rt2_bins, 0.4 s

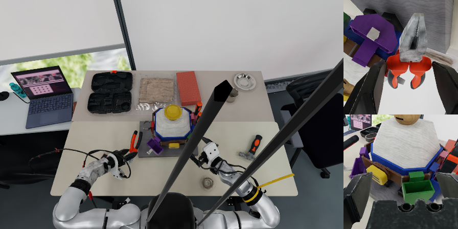R 285 -98 223, 74 61 -28, 65 -76 2, 76. L 285 175 138, 57 -62 -54, 39 78 -48, 47. Camera -2 0 981, 49 -1 -87, -1 -100 0

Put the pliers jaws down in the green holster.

0 108 139 131 133 157 180 18 108 100 141 103 103 86 252
